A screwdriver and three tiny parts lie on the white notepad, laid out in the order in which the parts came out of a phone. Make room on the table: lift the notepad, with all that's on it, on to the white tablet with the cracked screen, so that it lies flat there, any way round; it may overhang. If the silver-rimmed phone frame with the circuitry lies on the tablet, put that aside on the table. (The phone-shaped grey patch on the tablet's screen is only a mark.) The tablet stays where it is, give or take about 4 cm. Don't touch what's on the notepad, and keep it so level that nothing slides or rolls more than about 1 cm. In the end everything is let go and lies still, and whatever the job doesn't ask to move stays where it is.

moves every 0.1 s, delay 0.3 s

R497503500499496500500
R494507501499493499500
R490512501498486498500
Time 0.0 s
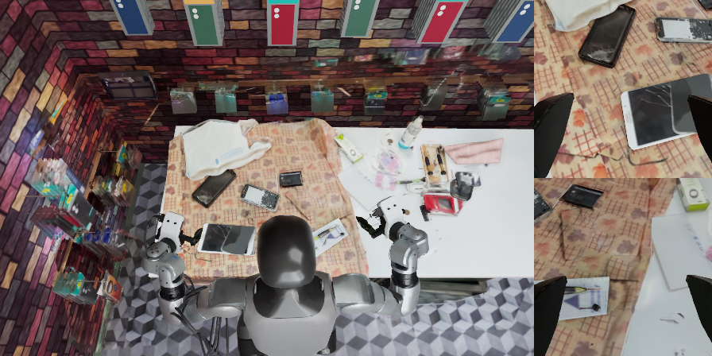C561 R573723344463558572590502544082e583720281 L438726336527559576594501466082e438724275

R487514502497481498500
R486515502496478498500e508488498
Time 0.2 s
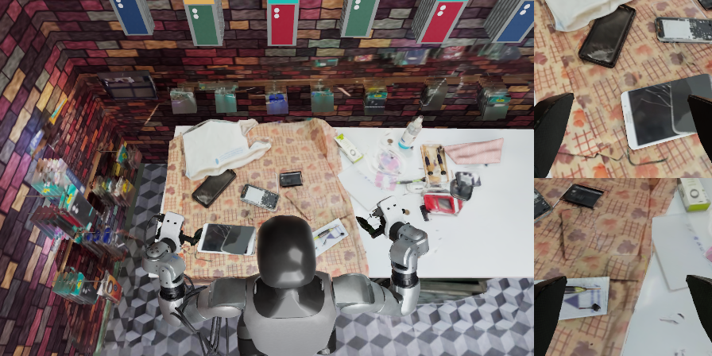C561 R573724344461559571588502547082e583720280 L438726336527559576594501466082e438724275

R487514502497478498500e510485499
R487513501498477499500
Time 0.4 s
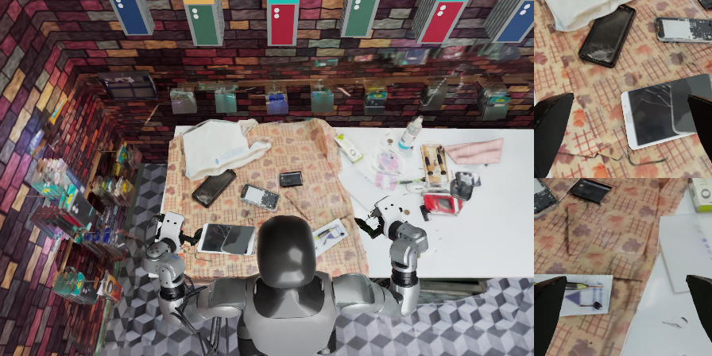C561 R571727345455561566583502555082e584719280 L438726336527559576594501466082e438724275

R487512501499478500500
R489511501499477499500
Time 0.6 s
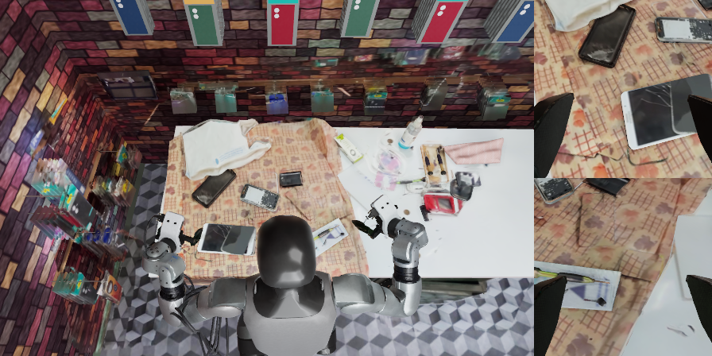C561 R569730345448564557575502566082e585717280 L438726336527559576594501466082e438724275

R490511501499477498500e507485512
R492512500499478497500e507483513
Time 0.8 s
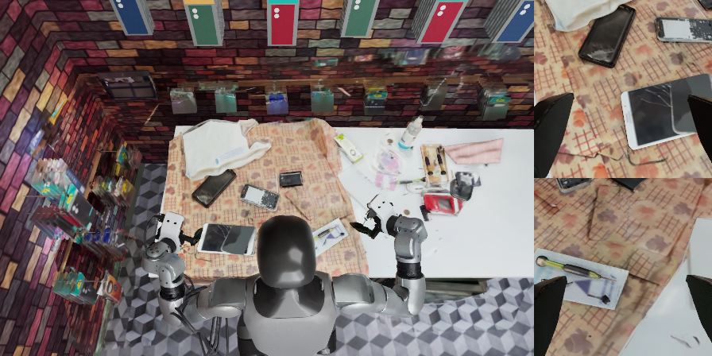C561 R567732345441564549566503575082e586715281 L438726336527559576594501466082e438724275

R490511499498478498500
R489510500499478500500
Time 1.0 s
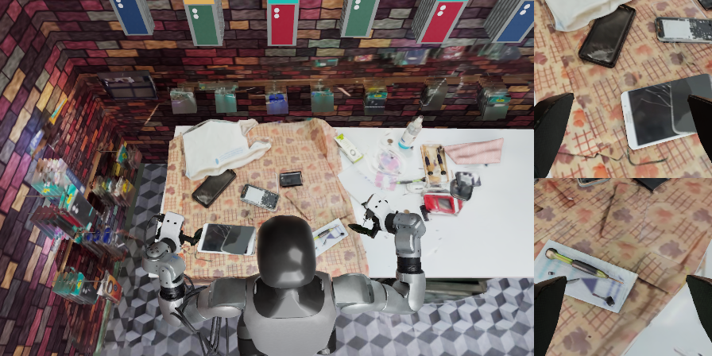C561 R565734345436565540555503583082e587713283 L438726336527559576594501466082e438724275

R491510499499478498500
R493512497499478497500e499492520
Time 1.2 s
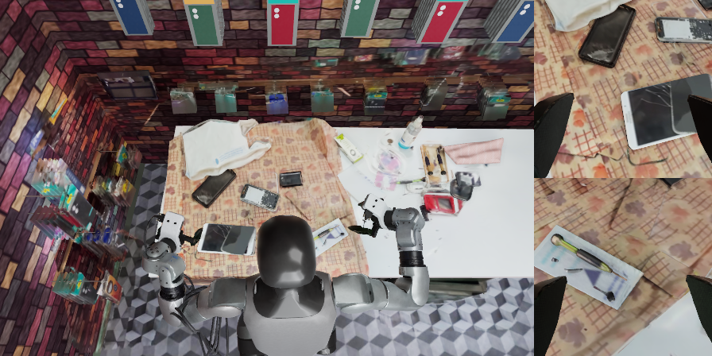C561 R563737345432567531544503590082e588711286 L438726336527559576594501466082e438724275

R493513496499478496500e499488520
R492512496499478497500
